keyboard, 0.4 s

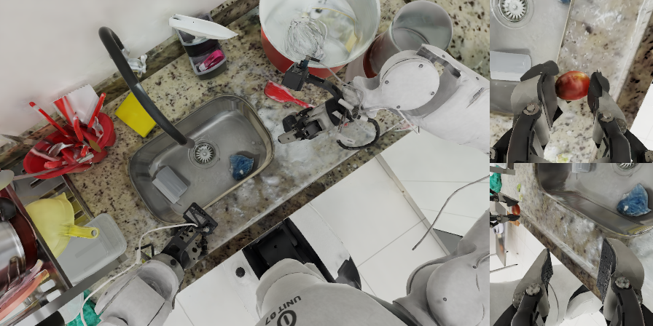R 91 560 99, -74 62 -26, 38 70 60, 43. L -107 637 -124, 31 87 38, 76 1 -64, 26. Camera 937, 0 100 6, 100 0 0

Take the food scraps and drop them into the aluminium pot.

R> a21 f5 s55 k7 j2 x1 L> d41 r13 w36 i5 e7 j1 x3
